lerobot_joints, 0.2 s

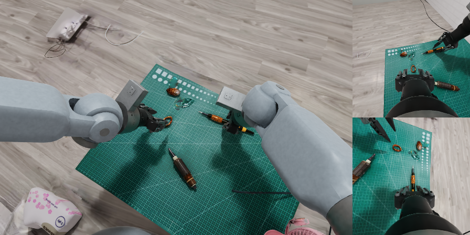R joints -161 -82 86 49 49 -21 -39, 660 -19 14, 20 21 -96, 98 0 20, 32. L joints 144 48 -74 -99 -122 12 -26, 571 172 64, 50 -17 -85, -32 -95 0, 48. Camera 306 -11 762, 37 18 -91, 41 -91 -1
{"right_j1.pos": -160.6, "right_j2.pos": -81.6, "right_j3.pos": 85.5, "right_j4.pos": 48.5, "right_j5.pos": 48.9, "right_j6.pos": -21.4, "right_j7.pos": -38.5, "right_grip.pos": 31, "left_j1.pos": 144.4, "left_j2.pos": 48.4, "left_j3.pos": -74.2, "left_j4.pos": -98.5, "left_j5.pos": -121.7, "left_j6.pos": 11.8, "left_j7.pos": -26.1, "left_grip.pos": 47}

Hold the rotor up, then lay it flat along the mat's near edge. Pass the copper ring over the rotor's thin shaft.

{"right_j1.pos": -159.4, "right_j2.pos": -80.9, "right_j3.pos": 85.7, "right_j4.pos": 50.2, "right_j5.pos": 49.1, "right_j6.pos": -22.1, "right_j7.pos": -38.6, "right_grip.pos": 32, "left_j1.pos": 144.4, "left_j2.pos": 48.3, "left_j3.pos": -74.3, "left_j4.pos": -98.5, "left_j5.pos": -121.7, "left_j6.pos": 11.8, "left_j7.pos": -26.1, "left_grip.pos": 46}
